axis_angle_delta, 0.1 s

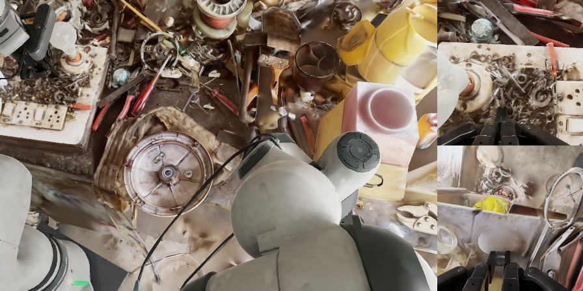R 416 -109 15, 9 3 -100, -39 92 -1, 16. L 380 578 71, 11 -25 -96, -92 -38 -1, 2. Camera 46 -60 1013, 35 19 -92, 48 -88 0

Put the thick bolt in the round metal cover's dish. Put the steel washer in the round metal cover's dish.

right position: -3.1 0.4 3.8; rotation: 0.34 0.02 0.94 2.4; gripper: 0.0
left position: 0.0 -0.2 0.6; rotation: -0.67 -0.07 -0.74 0.7; gripper: 1.6
